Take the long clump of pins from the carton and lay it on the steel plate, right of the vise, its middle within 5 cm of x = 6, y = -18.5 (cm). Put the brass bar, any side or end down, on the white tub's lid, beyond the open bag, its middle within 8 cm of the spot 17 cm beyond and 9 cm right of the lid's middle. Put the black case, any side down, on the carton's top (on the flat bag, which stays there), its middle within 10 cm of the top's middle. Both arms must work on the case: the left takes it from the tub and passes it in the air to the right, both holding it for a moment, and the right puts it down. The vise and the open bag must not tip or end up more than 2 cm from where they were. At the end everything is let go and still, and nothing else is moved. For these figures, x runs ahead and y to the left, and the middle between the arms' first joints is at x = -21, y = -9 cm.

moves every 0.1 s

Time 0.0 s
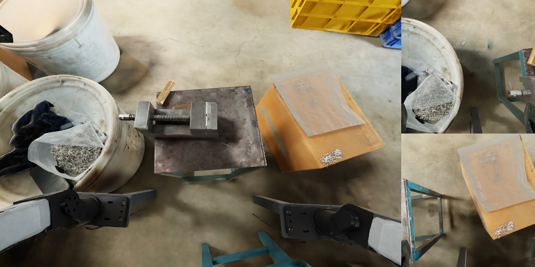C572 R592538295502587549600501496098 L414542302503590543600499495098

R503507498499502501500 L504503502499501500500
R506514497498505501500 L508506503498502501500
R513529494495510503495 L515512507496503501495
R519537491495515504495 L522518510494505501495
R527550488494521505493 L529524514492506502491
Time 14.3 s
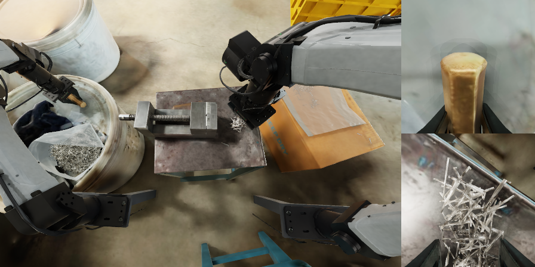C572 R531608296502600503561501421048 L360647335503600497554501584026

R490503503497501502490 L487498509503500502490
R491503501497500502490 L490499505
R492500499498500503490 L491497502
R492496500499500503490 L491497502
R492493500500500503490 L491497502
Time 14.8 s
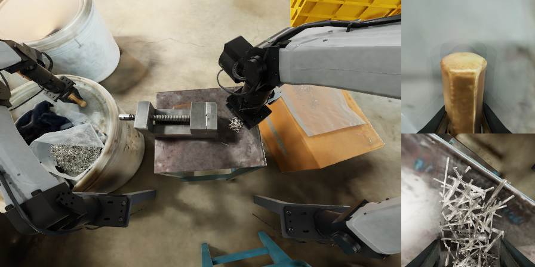C572 R530611297504600501561499421048 L359648336503600497554501584026

R492493500500500503490 L491497502
R492493500499500503490 L491497502
R493493499499500503490 L492497502
R493493499499500503490 L493497502
R493493499499500503490 L495497502
R493493499499500503490 L496496503
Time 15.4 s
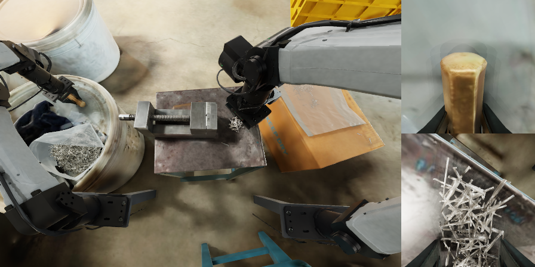C572 R530611297503600501561499421048 L358648336503600498554500584026

R493493499499500503490 L497497503
R493493499499500503490 L496497503
R493493499499500503490 L497496503
R494494498499500503490 L497496503
R495495496 L497497502
R497497495 L497497503
R497497496 L497497503
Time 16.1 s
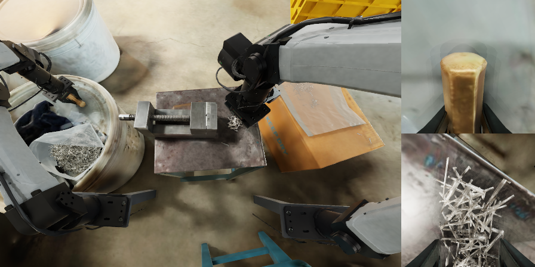C572 R529610298502600501561500421048 L358648336503600498554500584026

R497497496 L497496502
R497497497 L497497502
R498497497 L497497502
R498497497 L497497502
R498497497 L497497502
R498497497 L497497502
R498497497 L497496502
R498497497 L497497502
R498497498 L497497502
R499497499 L497497502
R499497500 L497497502
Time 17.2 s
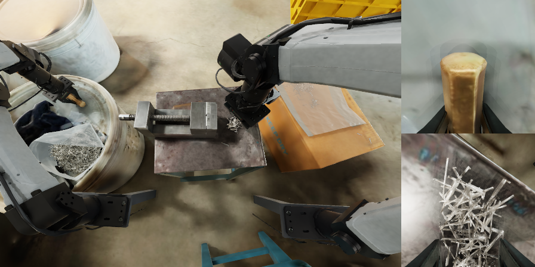C572 R528610297501600500561499421048 L358648336503600498554500584026

R499497500 L497496502
R499497500 L497496502
R499497501501500501514 L497497502500500500514
R499497501501500501507 L497497502500500500507
R499497501501500501505 L497497503501500501505
R500497501 L500498499
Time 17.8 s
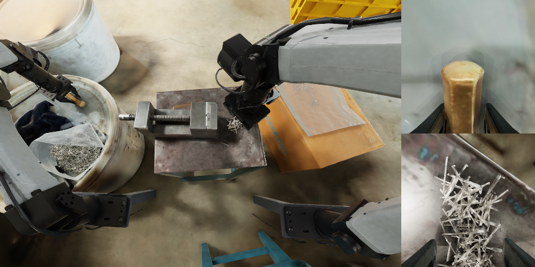C572 R528610297501600500561499421054 L357647338502600499554499584033

R500497501 L503499498
R500497501 L503499497
R500497501 L503499497
R500497501501500500513 L503499497498501499524
R500496501501500500513 L503498497498501499524
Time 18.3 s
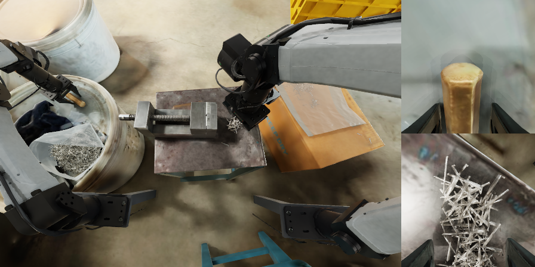C572 R528610297501600500561499421059 L356647338501600500554499584042

R500489501501500500508 L503491497498501499514
R500482501 L503484497
R500466501 L503469497
R501454500 L502454498
R505438499501499500524 L499431500
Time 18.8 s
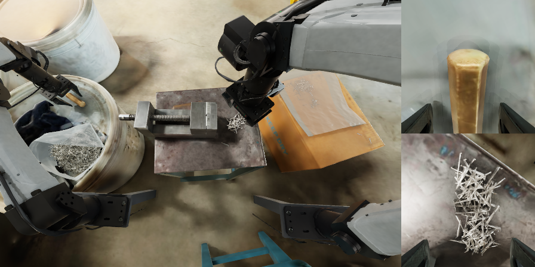C572 R527602298500600501561501421066 L358646336504600496554501584056

R510429496500497500524 L495410502
R513436495503486500520 L493395501503500503500
R513448493507476500508 L494392494503500502500
R513468494509468499500 L501404471501501502508
R510479500512464500500 L506417451500502503508
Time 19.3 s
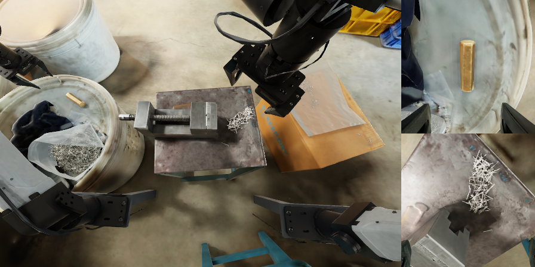C572 R528576298493599511576513436097 L354612336500600502553499585061

R506488505514462500500 L511441429500503505516
R504493508516461501500 L509458424504504508512
R501493512517460503500 L506474426508505511518
R498491514518460504500 L501482433511506514512
R495489515519459505500 L500485437512506516518
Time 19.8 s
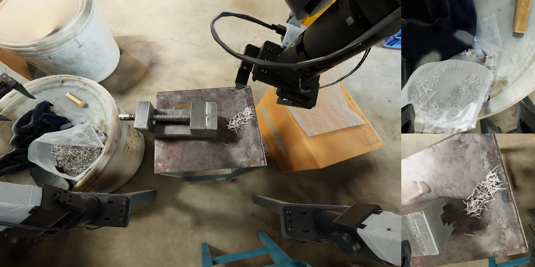C572 R530573297485597521594521474097 L360601303498600500554501584085

R493489514520459506500 L501486438512507516512
R493489513520458506500 L504487438512507516508
R492488513520458507500 L506489437511508516500
R491487513520458507500 L511492437511508515500
R490487512520458507500 L514494437511509514500
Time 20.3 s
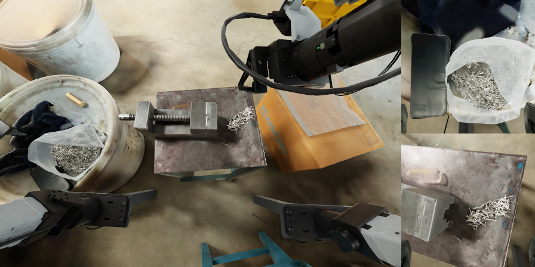C572 R530568300465590528592527528097 L365599269481598512555500584098

R490487510521457507500 L518497438511510513500
R490486509521457508500 L520500439510511512500
R490486508521457508500 L523513445509513511500
R490485508521457509500 L524526450508515510500
R489484508521456509500 L523544467507516508500
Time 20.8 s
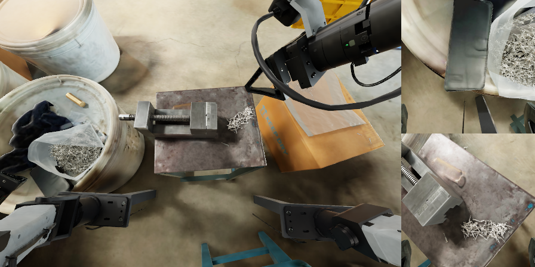C572 R529564302447581523566523572097 L374605238471594519551498586098

R489483509521456509500 L517552481506517508500
R489485507520457508500 L507549497505517510500
R491491503514469507500 L495527504504514512500
R492496500508480505500 L486506507502511513500
R494499499504488505500 L489498506501509511500
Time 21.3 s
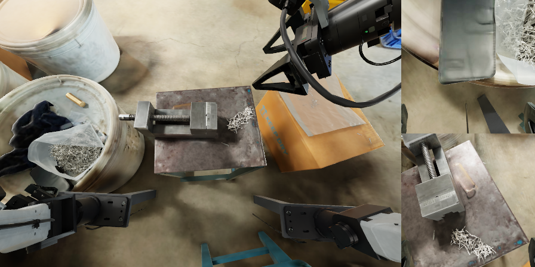C572 R526559303435575514534511594097 L379620234471592526560496580098

R495499502502493504500 L495498507501506507500
R496500504501496504500 L498499508502505505500
R497500505501497503500 L500499509503504503500
R497500506501498503500 L501499508503503503500
R497500506501498503500 L501499508503503503500
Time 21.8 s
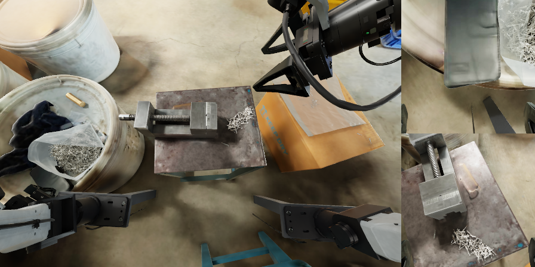C572 R526559302435575513530510595097 L377620233469592525561499579098

R497500506500499503500 L501499509503503503500
R497500506500499503500 L501499509503503503500
R497500506500499503500 L501499508503503503500
R497500506500499503500 L501499508503503502500
R497500506500499503500 L502499509503503502500
R497500506501499503500 L501499508503503503500
R498500504501499503500 L501499508503503502500
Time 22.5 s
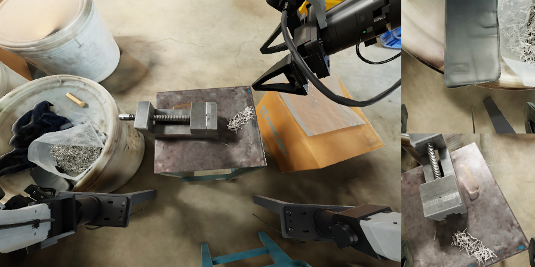C572 R526559303433574512530512595097 L377620233469592525562499579098

R499499503 L501499508503503502500
R499499503 L501499508503503502500
R499500502 L501499508503503502500
R499500502 L501499508503503502500
R499500502 L501500508503503502500
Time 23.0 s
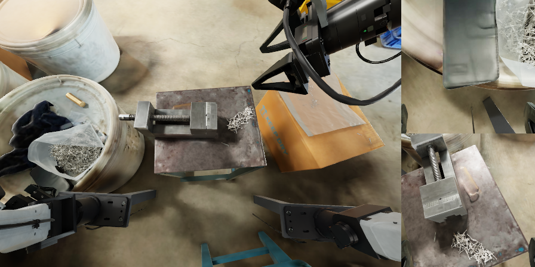C572 R526559303433573512529512595097 L377620234469592526562499578098

R499500502 L501499507503502502500
R499500502 L500499504
R499500502 L501499503
R499500502 L501500502
R499500502
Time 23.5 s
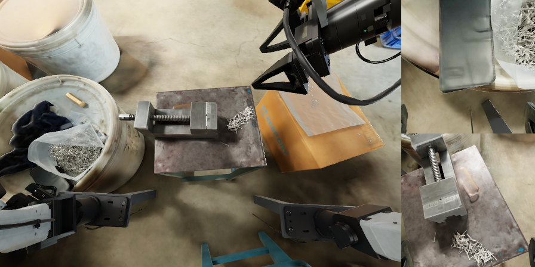C572 R525559303432573512529512595097 L378620235468591528563498577098

R500501502
hold
hold
hold
hold
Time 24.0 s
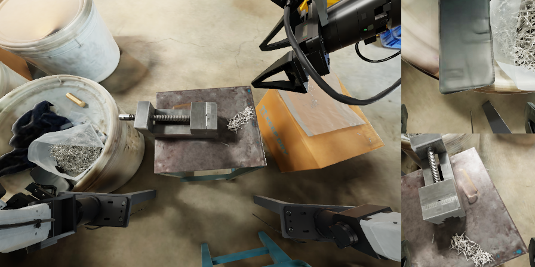C572 R525559304432572513529510595097 L377620235468590529564498577098

hold
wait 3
L499503501
L498505502
L497506502
L496507501
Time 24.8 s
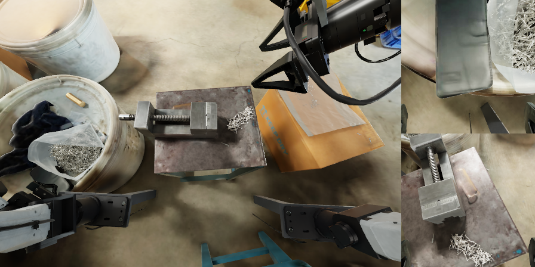C572 R525559304432572512529511595097 L377621237468590530564497576098

L495508500
L495508500
L494508499
L500500500500500500500
L500500500
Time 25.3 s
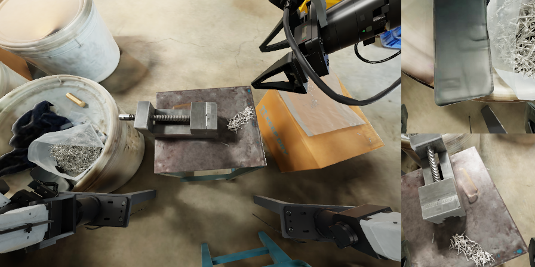C572 R525559304432572512529511595097 L376622238468589531565497576098

hold
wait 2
L497500501
L494499501
L492499502499499500500
L489498502
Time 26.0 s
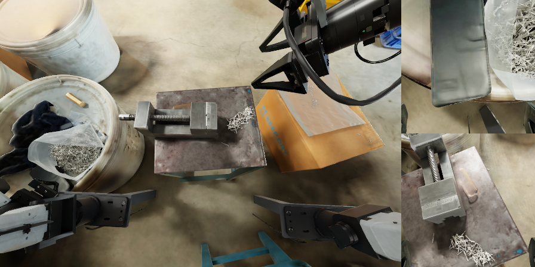C572 R525559304432572512529511595097 L376623239469590532566495575098

L487497501
L484497498498496501500
L481496498497496502500
L479495498497496503500
L480495498497496504500
